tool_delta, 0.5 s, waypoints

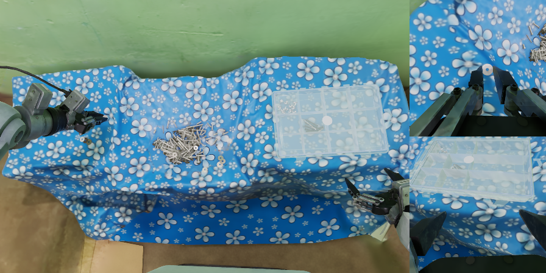R 334 767 146, -20 59 78, 97 3 23, 101. L -359 752 316, 33 86 39, 77 0 -64, 16. Camera 873, -9 95 31, 100 9 0

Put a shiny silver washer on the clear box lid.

L598661555479498534496
